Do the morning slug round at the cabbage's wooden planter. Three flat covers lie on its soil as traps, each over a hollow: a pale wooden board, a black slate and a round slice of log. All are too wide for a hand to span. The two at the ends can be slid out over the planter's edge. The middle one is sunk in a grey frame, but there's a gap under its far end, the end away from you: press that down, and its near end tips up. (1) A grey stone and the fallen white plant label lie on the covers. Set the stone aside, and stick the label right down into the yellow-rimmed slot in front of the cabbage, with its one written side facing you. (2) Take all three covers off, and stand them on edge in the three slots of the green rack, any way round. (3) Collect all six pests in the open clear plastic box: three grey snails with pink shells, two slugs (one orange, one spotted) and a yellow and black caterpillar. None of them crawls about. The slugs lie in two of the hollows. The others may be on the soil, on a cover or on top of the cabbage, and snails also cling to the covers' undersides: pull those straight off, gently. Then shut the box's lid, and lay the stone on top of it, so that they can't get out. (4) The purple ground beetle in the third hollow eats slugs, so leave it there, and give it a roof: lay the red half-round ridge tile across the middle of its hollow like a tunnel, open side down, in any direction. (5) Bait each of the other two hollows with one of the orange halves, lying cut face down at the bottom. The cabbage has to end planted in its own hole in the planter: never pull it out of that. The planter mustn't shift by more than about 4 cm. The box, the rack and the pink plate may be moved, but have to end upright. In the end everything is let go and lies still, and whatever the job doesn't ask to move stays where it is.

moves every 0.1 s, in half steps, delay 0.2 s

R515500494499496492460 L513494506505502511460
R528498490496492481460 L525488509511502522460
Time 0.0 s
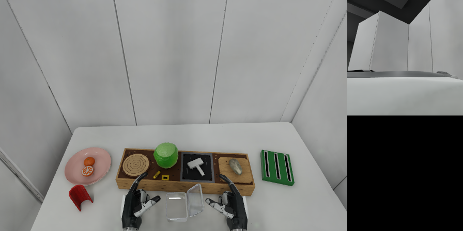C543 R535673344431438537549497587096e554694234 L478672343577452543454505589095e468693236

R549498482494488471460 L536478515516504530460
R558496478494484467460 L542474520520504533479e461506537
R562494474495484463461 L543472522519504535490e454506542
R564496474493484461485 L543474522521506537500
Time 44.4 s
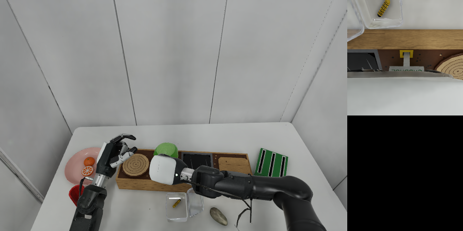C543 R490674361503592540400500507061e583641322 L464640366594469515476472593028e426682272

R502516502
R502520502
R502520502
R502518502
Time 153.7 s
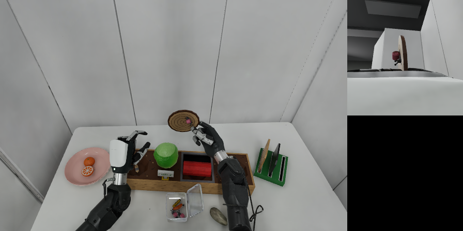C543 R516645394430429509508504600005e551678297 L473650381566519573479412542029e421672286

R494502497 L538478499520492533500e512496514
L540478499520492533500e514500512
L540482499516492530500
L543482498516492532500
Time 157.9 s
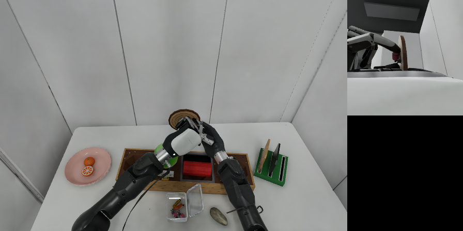C543 R516644394431428509509504600005e565678298 L512636389505504600590457497028e438661306

L500498500500500500491
L500500500500500500492
L498498500500500500495
L498500500500500500495
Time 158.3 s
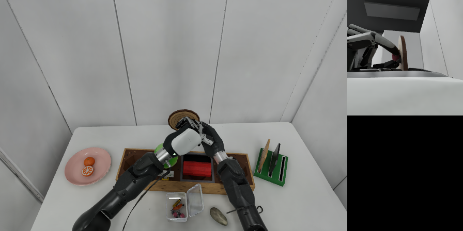C543 R515644394431428509508504600005e565678298 L513635389505504600590457497014e438661306

L500500498500500500495
L500500498500500498495
L501500492500500498505
L500500488
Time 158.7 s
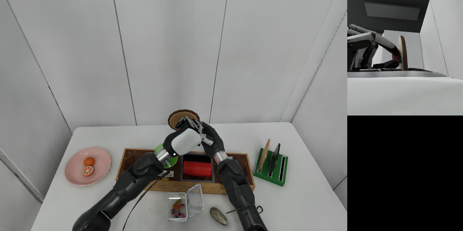C543 R515644394431428509508504600005e565678298 L512636389505504600590457497013e438661306

L499498476
L500498468
L498500471
L495506477
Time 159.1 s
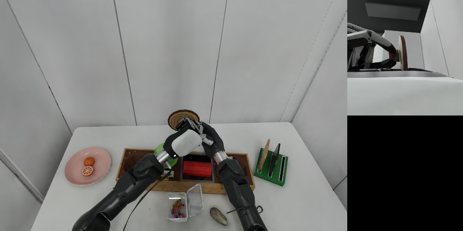C543 R515644394431428508508504600005e565678298 L513634387505503600590456497013e438662305

L495506481
L496504483
L498504484
L498504484
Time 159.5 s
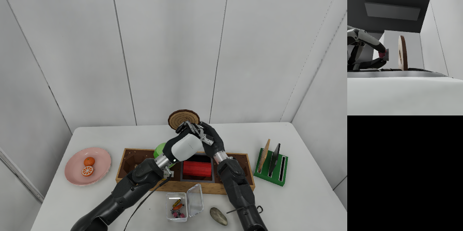C543 R515644394431428509508504600005e565678298 L513634382505503600590456497013e436664303

L498502484
L497502490
L497504495
L496504497
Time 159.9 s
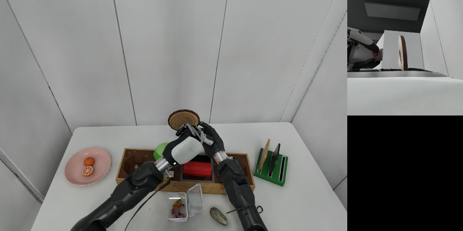C543 R515644394431428509508504600005e565678298 L513634380505503600590456497013e435665302

L496504499
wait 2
R510486497503504490500 L492522485493506509500
R523470497507508479500 L486542472483512518500
R533452492512512469500 L479556463478516525500
R538442491515514466500 L473556462480516528500
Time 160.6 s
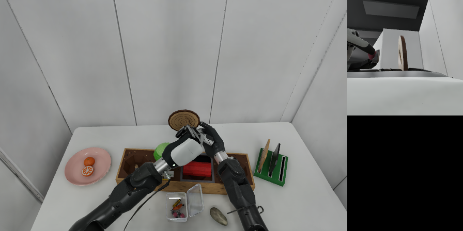C543 R516644394429431510510504599005e567677299 L513637378507507599591459496013e432664301

R536438489515514466500e582466521 L471558462480516528500
R532440488515512464500e593454525 L473556460478516527500
R532444488516512460500 L473556460478518529500e437438505
R530444488515512462500 L475552460480518530500e440426512
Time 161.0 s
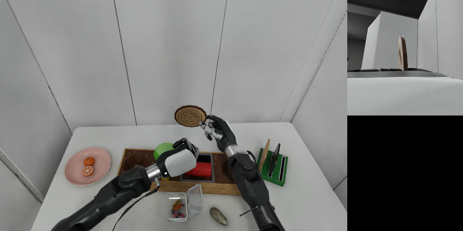C543 R523636393416447514520495598005e578673301 L509649370516525596596475491013e422660300

R530444488516512460500 L470546468482516530500
R530444488516512460500 L470544468482516530500
R530442488518514458500 L474546466480518528500e470430516
R530442488516514460500 L479550463478520527500e475426521
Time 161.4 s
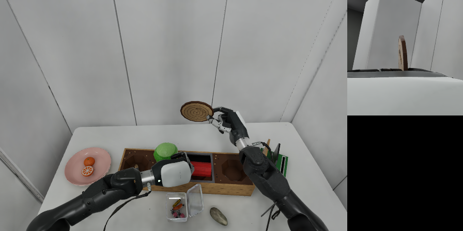C543 R530627392408467519526482595005e598658306 L505661362520544588598491482013e413650301

R530442488516512460500 L474548468482518530500
R532440490516512460500 L476542472482516528500
R536442491516512460500 L480546467480516528500
R538444489518512460500 L481552463478518527500e510424534
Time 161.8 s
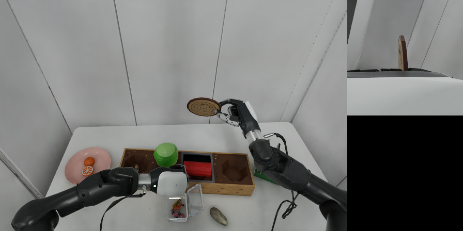C543 R536619391404489527529467590005e612635309 L502672354521560577595506469013e409639304

R540458489517510462500 L484554472483516524500
R542470490515508464500 L486550484487512520500
R531484492509504475500 L493536489490508513500
R540490491512504473500 L501540490495506505500
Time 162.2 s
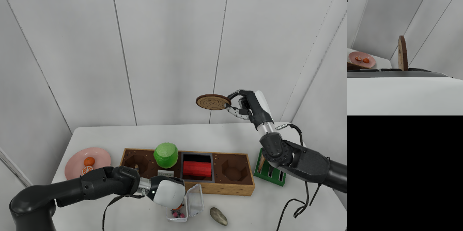C543 R543611389406510534525452584005e618614308 L498685347517574565589516458013e410630308

R548500488513502467500e527448465 L506544497e518500513
R558508486513502463500e530446458 L506534499e516488514
R562506488515502462500 L503516496
R560506488513502461500 L508494503
